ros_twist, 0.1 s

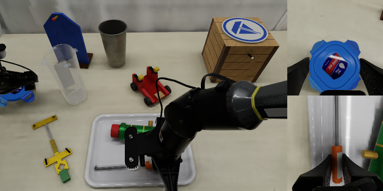R 187 -29 17, -2 16 -99, 100 6 -1, 17. L 401 383 35, 44 14 -89, 27 -96 -2, 87. Camera 20 10 484, 63 -1 -78, 1 -100 2

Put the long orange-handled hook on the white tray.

right_twist: {linear: {x: 0.000, y: 0.000, z: 0.000}, angular: {x: 0.00, y: 0.00, z: 0.00}}
right_gripper: {position: 0.002}
left_twist: {linear: {x: 0.000, y: 0.005, z: 0.000}, angular: {x: 0.00, y: 0.00, z: 0.00}}
left_gripper: {position: 0.080}
